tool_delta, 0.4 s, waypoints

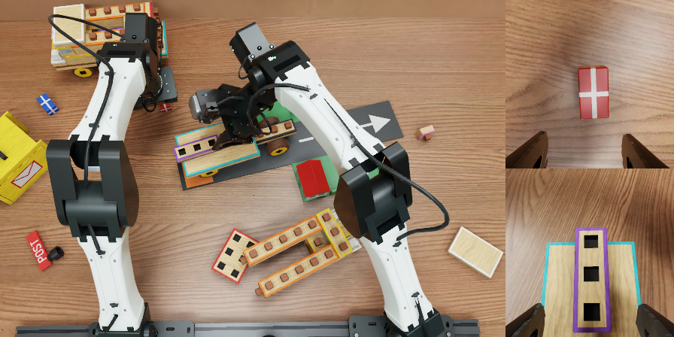R -74 763 349, -65 72 -23, -31 2 95, 61. L -207 827 463, -4 97 26, 98 -2 22, 49. Camera 899, 0 94 34, 100 0 0

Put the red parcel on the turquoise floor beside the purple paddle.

R509501494499502497501 L507505513503499498499
